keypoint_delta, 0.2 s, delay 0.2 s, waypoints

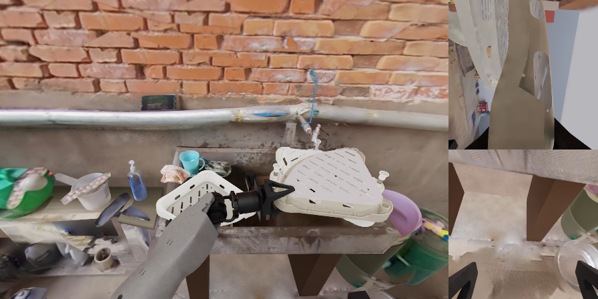R 352 736 242, 4 59 80, 99 -14 5, 89. L 182 453 415, 99 -10 13, -11 -99 2, 41. Base. Camera 757, 0 59 81, 100 -1 0

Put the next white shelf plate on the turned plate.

R501499500500500500500500500 L499497503504540497495458498 B500500500
